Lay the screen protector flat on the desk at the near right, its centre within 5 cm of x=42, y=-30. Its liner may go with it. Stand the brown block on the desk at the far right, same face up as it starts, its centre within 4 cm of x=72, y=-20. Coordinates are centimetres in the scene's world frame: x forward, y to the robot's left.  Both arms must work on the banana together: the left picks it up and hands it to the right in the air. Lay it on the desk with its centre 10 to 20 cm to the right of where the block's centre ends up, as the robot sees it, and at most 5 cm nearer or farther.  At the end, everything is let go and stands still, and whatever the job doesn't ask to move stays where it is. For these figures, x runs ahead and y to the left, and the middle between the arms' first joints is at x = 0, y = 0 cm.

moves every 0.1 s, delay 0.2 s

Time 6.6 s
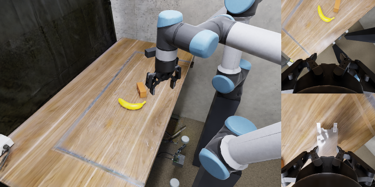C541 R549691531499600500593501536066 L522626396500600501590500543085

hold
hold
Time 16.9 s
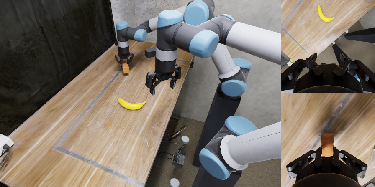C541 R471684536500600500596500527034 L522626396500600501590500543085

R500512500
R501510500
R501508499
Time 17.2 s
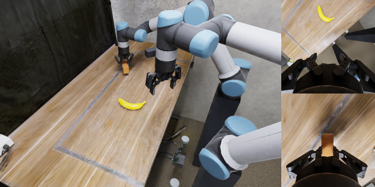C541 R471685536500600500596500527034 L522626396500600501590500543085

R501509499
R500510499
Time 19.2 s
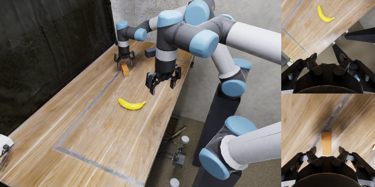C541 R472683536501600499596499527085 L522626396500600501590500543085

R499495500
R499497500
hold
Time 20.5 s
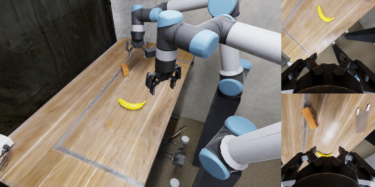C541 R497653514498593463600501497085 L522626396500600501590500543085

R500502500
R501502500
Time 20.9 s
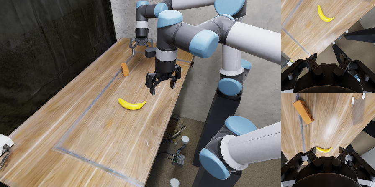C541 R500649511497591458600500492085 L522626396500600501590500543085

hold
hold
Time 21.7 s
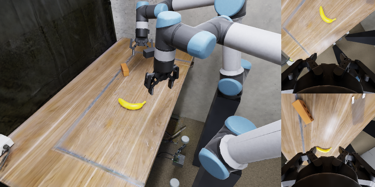C541 R500649511497591458600500492085 L520627398498600500588502548085

L476529528499483506500
L475533531499482507500
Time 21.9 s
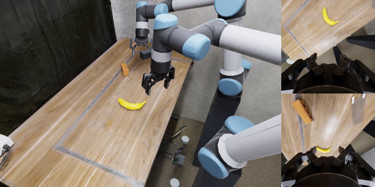C541 R500649511497591458600500492085 L516631402495600499584504554085

L475537534500480507500
L476540535501479508500
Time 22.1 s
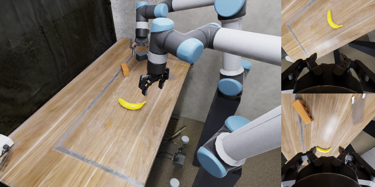C541 R500649511497591458600500492085 L512636407491600498577508563085

L478541535502478508500
L480542535502478509500
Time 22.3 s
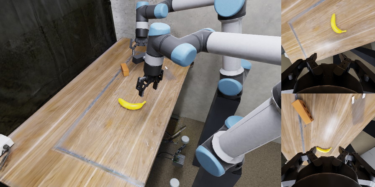C541 R500649511497591458600500492085 L507643413487599497568511573085

L482543534503478509500
L485543533504477510500
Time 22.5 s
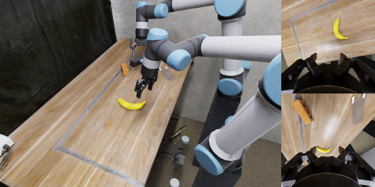C541 R500649511497591458600500492085 L503650420482598496556513582085

L488543530505478509500
L491541528506479509500
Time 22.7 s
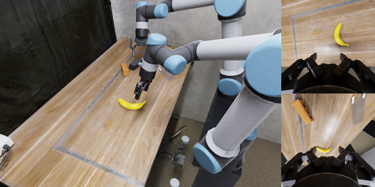C541 R500649511497591458600500492085 L500658426477597495543514589085

L493539525506480508500
L496535522506481508500
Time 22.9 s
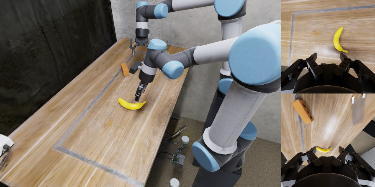C541 R500649511497591458600500492085 L497666432472596495529513595085

L497532519506483508500
L499528516506485507500
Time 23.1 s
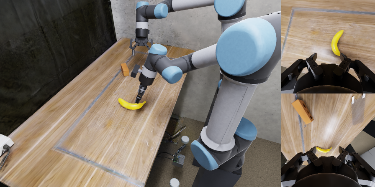C541 R500649511497591458600500492085 L496672436467594495516510598085

L500525513506487506500
L501520510505490504500
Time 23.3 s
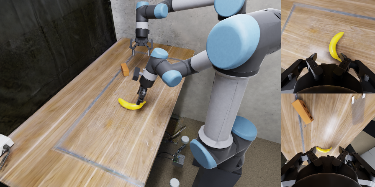C541 R500649511497591458600500492085 L495678440463593495505507600085

L501515506504493503500
L500509504502496502500
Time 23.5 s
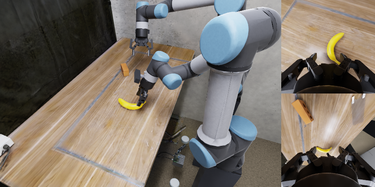C541 R500649511497591458600500492085 L495682442460592496496503600085

L501505501
L501502501
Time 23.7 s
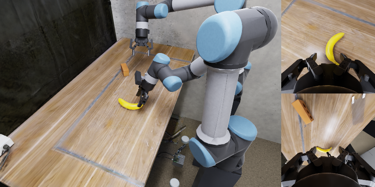C541 R500649511497591458600500492085 L495684443459591496492500600085

hold
hold
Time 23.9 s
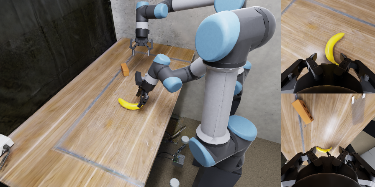C541 R500649511497591458600500492085 L495685443458591496491500600085

hold
L497506500500501500490
L494511500500502500490
L492515499500502500491
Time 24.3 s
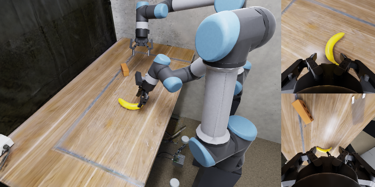C541 R500649511497591458600500492085 L495685443458591496491500600085

L494511499
L494512499500501500486
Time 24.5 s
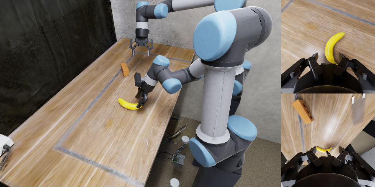C541 R500649511497591458600500492085 L494687443458591497493500600075

L494512499500501500486
L494513499500501500487
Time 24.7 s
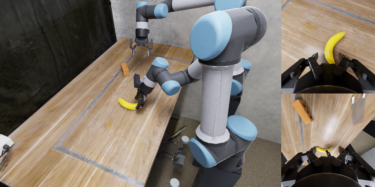C541 R500649511497591458600500492085 L493689443458591497494500600075

L495511498
L496510499
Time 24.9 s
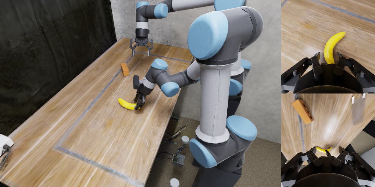C541 R500649511497591458600500492085 L492691443457590498494500600061

L496508499
L497505499500499499460
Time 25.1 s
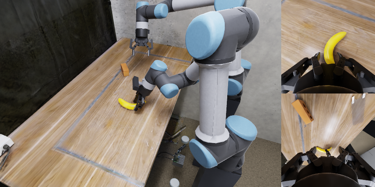C541 R500649511497591458600500492085 L491693443457590498495500600061

L498503499500499499460
L499502499500500500460
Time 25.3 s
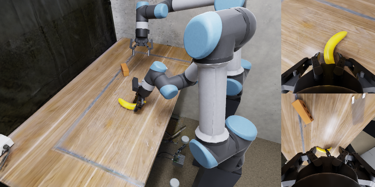C541 R500649511497591458600500492085 L491694443457590498495500600060

L499501500500500500476
L500501499500500500486
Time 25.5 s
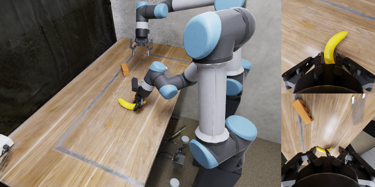C541 R500649511497591458600500492085 L490695443458591498494500600038

L500501499500500499486
L500501499500500500487
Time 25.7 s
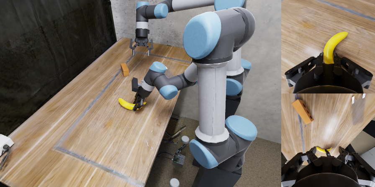C541 R500649511497591458600500492085 L490695443458590498494500600032

hold
hold
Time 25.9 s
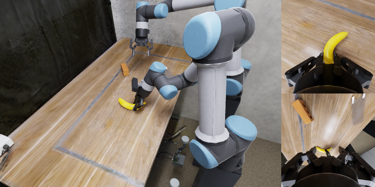C541 R500649511497591458600500492085 L490695443458591498494500600032

hold
L500495500
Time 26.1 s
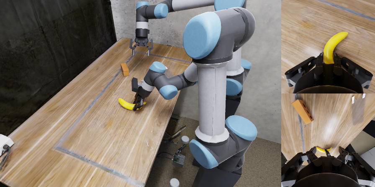C541 R500649511497591458600500492085 L490695443457590498494500600032

L500489500
L500484500
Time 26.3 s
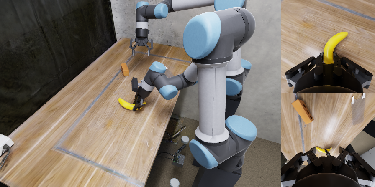C541 R500649511497591458600500492085 L490695443458591498494500600032

L500482500
L499481501
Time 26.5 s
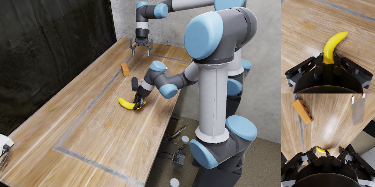C541 R500649511497591458600500492085 L490693443458591497494500600032

L499486502
L499492502
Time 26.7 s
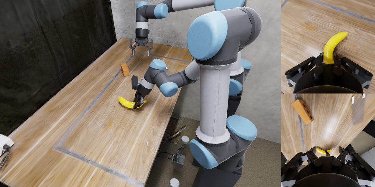C541 R500649511497591458600500492085 L491690443458591497494501600032

L499496502
L499496502
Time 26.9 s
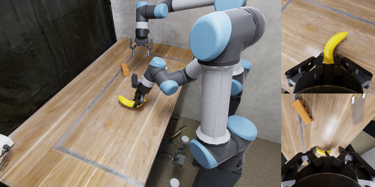C541 R500649511497591458600500492085 L491689443458591497494501600032

L499497501
hold
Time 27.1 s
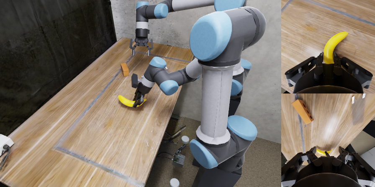C541 R500649511497591458600500492085 L490688443458591497494500600032

hold
hold
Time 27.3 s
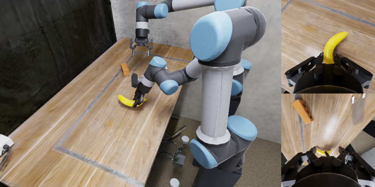C541 R500649511497591458600500492085 L490688443458591498494500600032

L501497508500503500490
L504488528500511499490
L510476554500522498490
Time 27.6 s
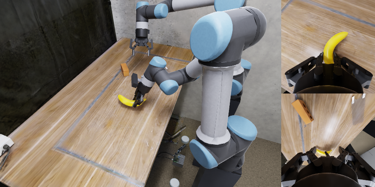C541 R500649511497591458600500492085 L490687443458591498494500600032

L517464576500531498490
L525455587500537499490
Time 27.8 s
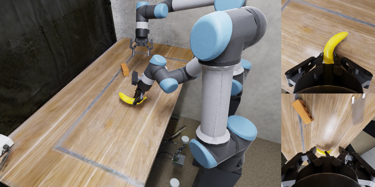C541 R500649511497591458600500492085 L491685449458591501502500600032

L531450588500539500490
L533451580500537501490
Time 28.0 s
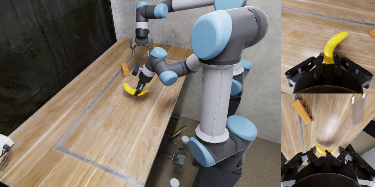C541 R500649511497591458600500492085 L494678463461591510523500597032

L531458564500530502490
L522472541500520502490
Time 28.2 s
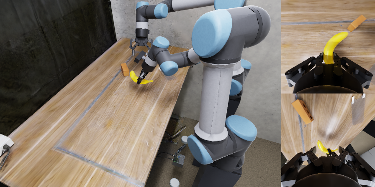C541 R500649511497591458600500492085 L500669479464591519546500589032

L511487518500509501490
L503497505
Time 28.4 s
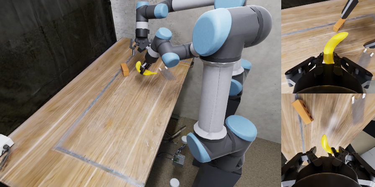C541 R500649511497591458600500492085 L505662490467591525561500579032

hold
hold
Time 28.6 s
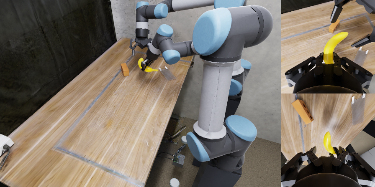C541 R500649511497591458600500492085 L507660493468591527565500576032

hold
L502494501
L503488500500499500490
L503483500
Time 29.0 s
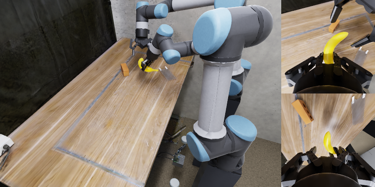C541 R500649511497591458600500492085 L507659493468591527565501576032

L502487500
L501487500
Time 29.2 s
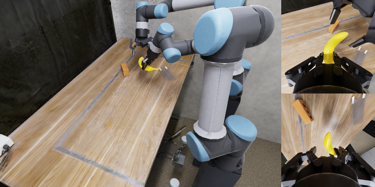C541 R500649511497591458600500492085 L507657493468591527565500576032

L501487500
L500483500
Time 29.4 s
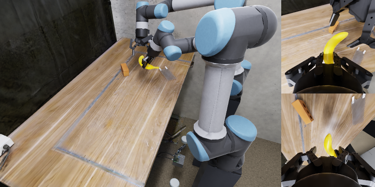C541 R500649511497591458600500492085 L508655493468591527564500577032

L500487501
L500493500
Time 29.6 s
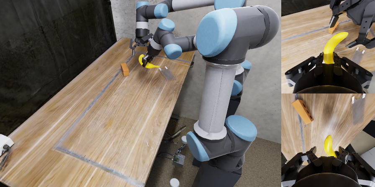C541 R500649511497591458600500492085 L508652493468591527564500577032

hold
hold
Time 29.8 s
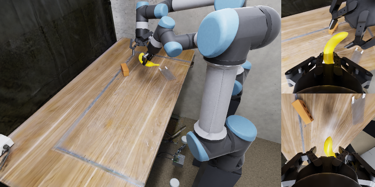C541 R500649511497591458600500492085 L508650493468591527564500577032

hold
hold
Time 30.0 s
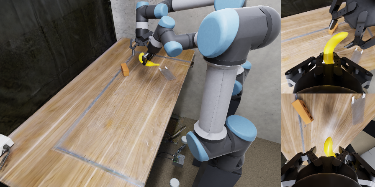C541 R500649511497591458600500492085 L508650493468591527564500577032

R500499500500500500460
R500499500500500500460
R500499500500500500460
